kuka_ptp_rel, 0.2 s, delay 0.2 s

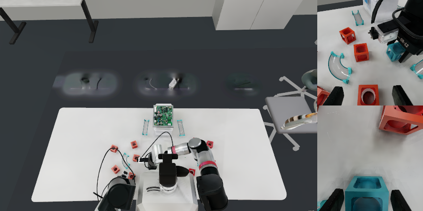R joints -84 -18 92 -87 123 -56 100, 230 101 31, 1 24 -97, 100 -3 0, 65. L joints 48 34 -9 -125 -23 -13 55, 127 248 117, 79 -31 -53, -37 -93 0, 67. Camera -89 17 1425, 51 2 -86, 0 -100 -2

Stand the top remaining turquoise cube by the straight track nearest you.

R: PTP_REL {A1 -0.80, A2 -0.90, A3 -0.56, A4 -2.15, A5 -0.37, A6 -1.17, A7 0.75}
R: GRIP(67.0)
L: GRIP(66.7)
